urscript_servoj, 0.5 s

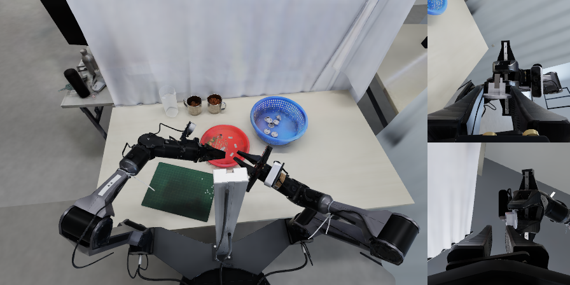R joints 39 54 -10 -21 -57 4, 174 -67 344, 52 82 26, -79 57 -22, 18. L joints -25 75 -55 -80 66 35, 182 -5 351, -5 -96 -26, -44 -22 87, 33. Camera -161 35 972, 53 -3 -85, -6 -100 0
servoj([0.6849, 0.9437, -0.1823, -0.3631, -1.0009, 0.0621]) # right
rq_move(208) # right
servoj([-0.4421, 1.3066, -0.9651, -1.3938, 1.1479, 0.6076]) # left
rq_move(172) # left

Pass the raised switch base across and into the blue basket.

servoj([0.7541, 0.9384, -0.1504, -0.2991, -1.0494, 0.0179]) # right
rq_move(207) # right
servoj([-0.4704, 1.3192, -0.9284, -1.5414, 1.1181, 0.6166]) # left
rq_move(255) # left
